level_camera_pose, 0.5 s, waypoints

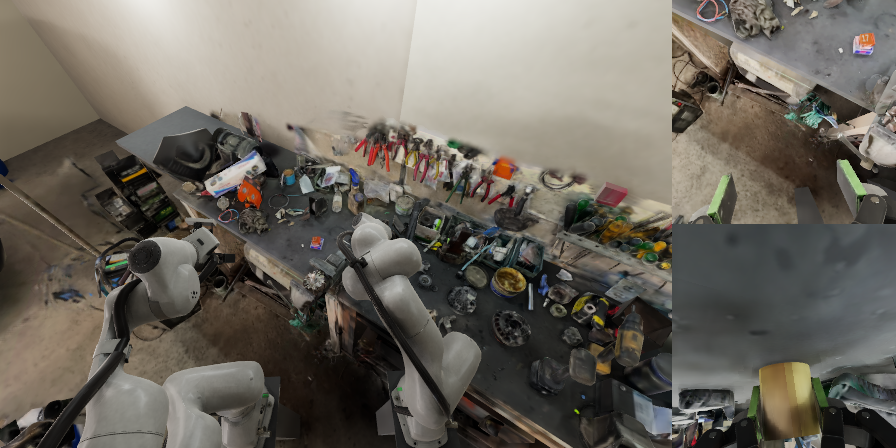R 311 1124 746, 71 71 2, -4 0 100, 46. L -406 753 465, -2 86 50, 100 1 3, 88. Camera 1152, -2 78 63, 100 2 0
R578781436571571502496500600046 L398688366498586550600501503088

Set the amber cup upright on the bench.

R578777436571571502497500600005
